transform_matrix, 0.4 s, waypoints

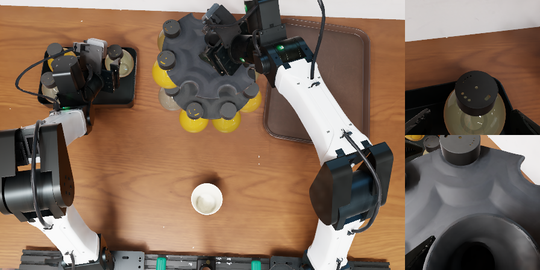R 486 8 231, 45 61 -65, 82 -57 3, 60. L 514 282 116, 89 -18 -42, -20 -98 0, 59. Camera 37 26 905, 33 0 -94, 3 -100 2
right matrix: 0.355 0.819 0.450 0.486 0.547 -0.573 0.611 0.008 0.758 0.029 -0.651 0.231; gripper: 0.060
left matrix: 0.416 -0.202 0.886 0.514 -0.085 -0.979 -0.183 0.282 0.905 0.001 -0.425 0.116; gripper: 0.059

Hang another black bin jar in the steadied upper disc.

right matrix: 0.353 0.818 0.455 0.484 0.540 -0.575 0.614 0.006 0.764 0.029 -0.645 0.231; gripper: 0.041
left matrix: 0.409 -0.218 0.886 0.534 -0.094 -0.976 -0.197 0.277 0.907 -0.003 -0.420 0.108; gripper: 0.060
